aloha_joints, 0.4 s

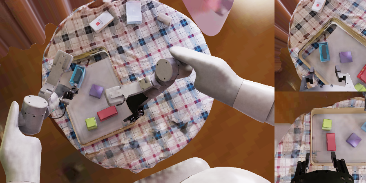R joints 33 26 -56 -78 -1 24 57, 388 6 127, -2 58 -81, 100 4 0, 49. L joints -29 28 42 -73 -15 41 -26, 535 143 128, 47 -37 -80, -70 -71 -8, 49. Camera 129 75 1264, 25 -11 -96, -39 -92 0
[-0.513, 0.492, 0.728, -1.272, -0.258, 0.707, -0.456, 0.70, 0.574, 0.462, -0.980, -1.367, -0.016, 0.414, 1.003, 0.69]

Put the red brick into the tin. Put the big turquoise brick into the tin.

[-0.513, 0.495, 0.726, -1.271, -0.261, 0.708, -0.457, 0.70, 0.573, 0.461, -0.977, -1.364, -0.014, 0.413, 1.005, 0.70]
